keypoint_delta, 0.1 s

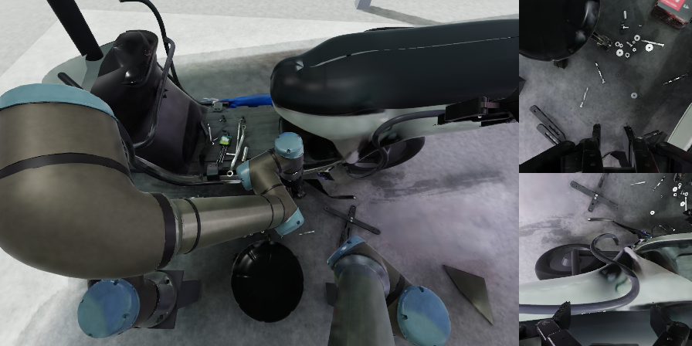R 423 338 293, 1 88 47, -100 -1 3, 88. L 124 749 294, 17 99 -4, -49 12 86, 28. Camera 1131, -1 89 45, 100 1 0

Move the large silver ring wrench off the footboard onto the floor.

L480442519500500492500500503
